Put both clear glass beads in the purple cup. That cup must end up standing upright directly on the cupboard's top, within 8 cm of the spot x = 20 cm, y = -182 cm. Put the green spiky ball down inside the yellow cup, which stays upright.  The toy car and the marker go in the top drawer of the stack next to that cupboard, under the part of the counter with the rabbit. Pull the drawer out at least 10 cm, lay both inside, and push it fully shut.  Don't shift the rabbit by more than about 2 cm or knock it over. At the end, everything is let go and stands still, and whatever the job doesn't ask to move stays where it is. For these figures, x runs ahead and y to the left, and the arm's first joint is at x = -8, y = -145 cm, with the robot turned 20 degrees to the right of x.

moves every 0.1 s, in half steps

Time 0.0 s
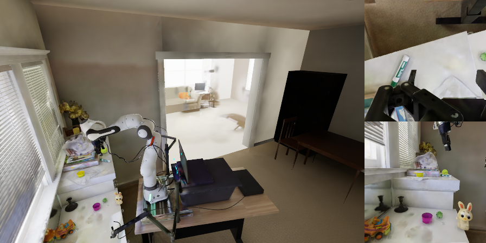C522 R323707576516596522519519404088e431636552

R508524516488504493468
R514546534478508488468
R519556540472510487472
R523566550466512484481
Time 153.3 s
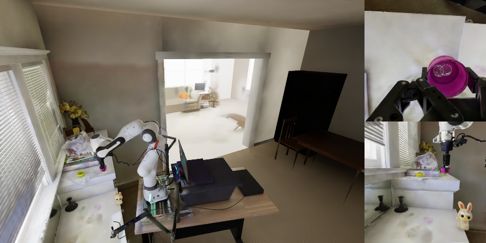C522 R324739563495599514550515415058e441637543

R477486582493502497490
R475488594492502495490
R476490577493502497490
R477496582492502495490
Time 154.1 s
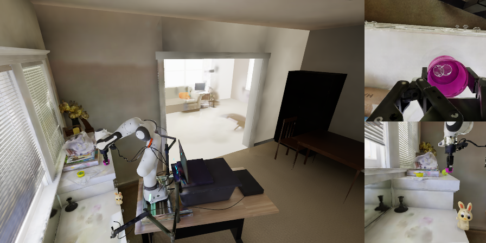C522 R322740585498600506550506414058e432636548

R479526545491500494490
R481530534491500494490
R482530528492500495490
R485518524
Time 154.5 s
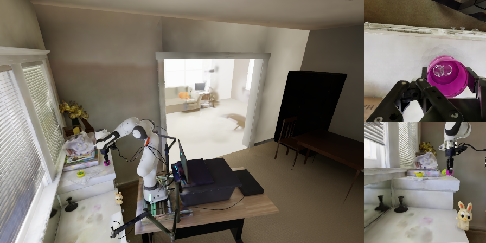C522 R322745588502600501551500414058e427636551

R485514521
R483510518
R484512515
R482514516
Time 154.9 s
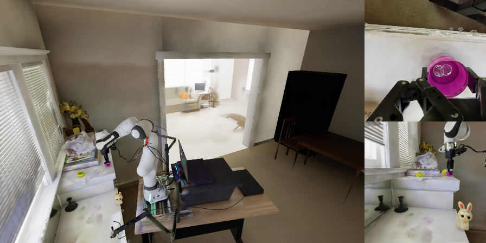C522 R322747589503600500551498414058e424636552

R482512516
R482512516
R482512516
R482508516502502506490
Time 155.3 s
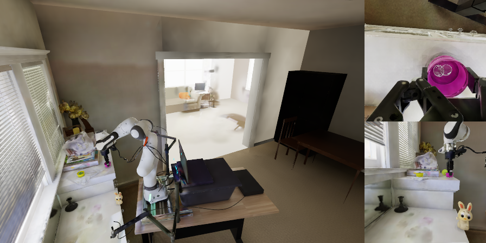C522 R322749589504600500551498414058e423636552

R482506516502502506490
R485504517502502506490
R485502517502502506490
R485500517502502506490
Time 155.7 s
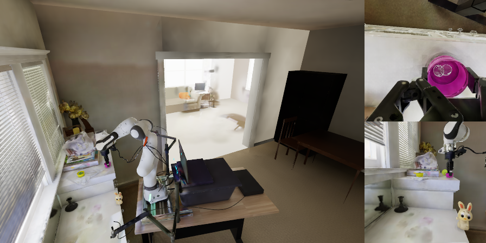C522 R321749589504600499551498414058e423636552

R485500517502502506490
R485502514
R489502509
R492500503
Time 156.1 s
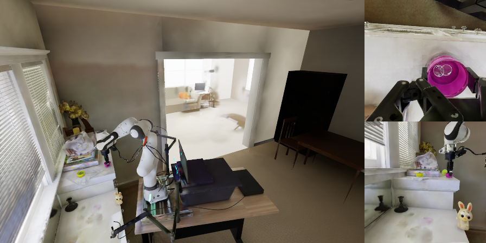C522 R320749591501600500550499414058e422636553

R494498499
R495500496
R498500497
hold
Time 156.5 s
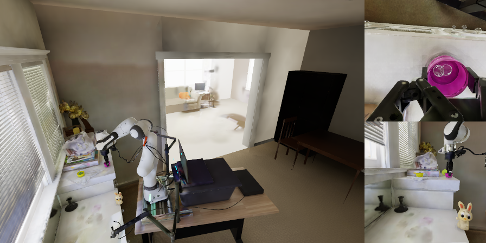C522 R320749591501600500551499414058e422636553

hold
hold
hold
R501498502502500499523
R501498502502500499523
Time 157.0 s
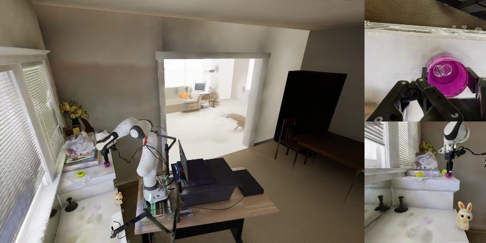C522 R320749591501600500551499414058e422636553

R501498502502500499523
R501500502502500499516
R501500502502500499507
hold
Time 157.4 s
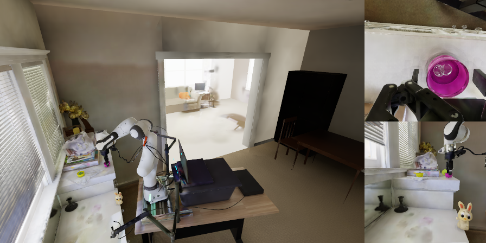C522 R319749591501600500551500414081e422636553

hold
hold
hold
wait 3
R502478499
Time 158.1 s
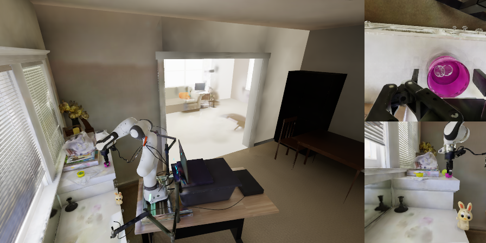C522 R319749591501600501551500414081e422636553

R501456497
R503422498
R507394496
R511368495
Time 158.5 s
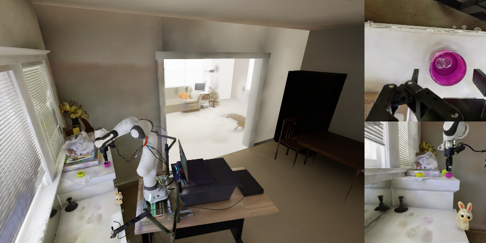C522 R318740591502600501551500414081e424636552

R513354494
R515390493
R513434494
R513474494
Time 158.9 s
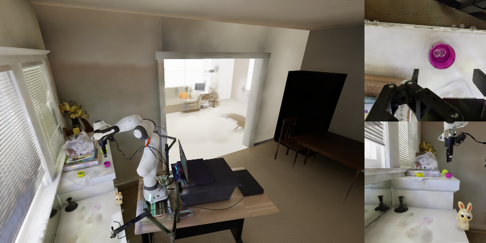C522 R318724592500600501551501414081e429636551

R512496492
R512502492
R510500493
R508500495
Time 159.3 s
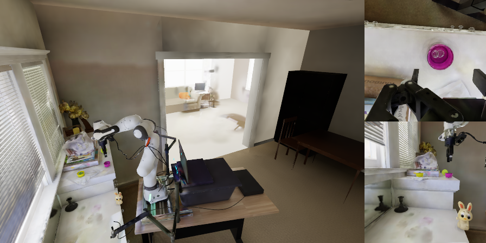C522 R319724591501600501551500414081e429636551

R507500496
R505498497
R503498498
R503498498
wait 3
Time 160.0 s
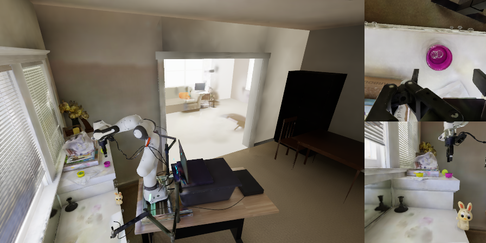C522 R319724591502600501551500414081e429636550

hold
hold
hold
hold
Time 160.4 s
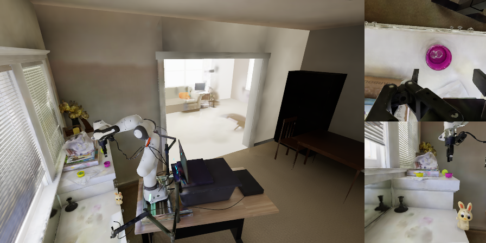C522 R320724591502600501551500414081e429636550

hold
hold
hold
hold
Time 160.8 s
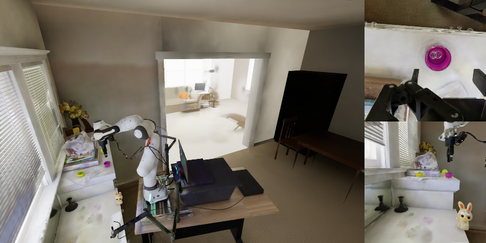C522 R320724591502600501551500414081e430636550

hold
hold
hold
hold
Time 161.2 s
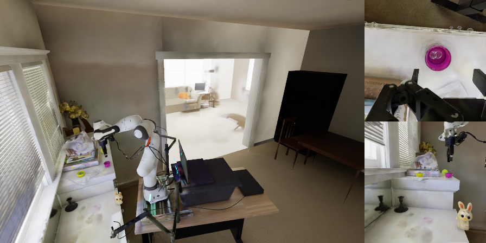C522 R320724591502600501551500414081e430636550

hold
hold
hold
hold
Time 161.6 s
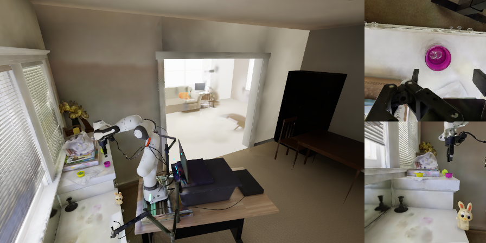C522 R320724591502600501551500414081e430636550

done
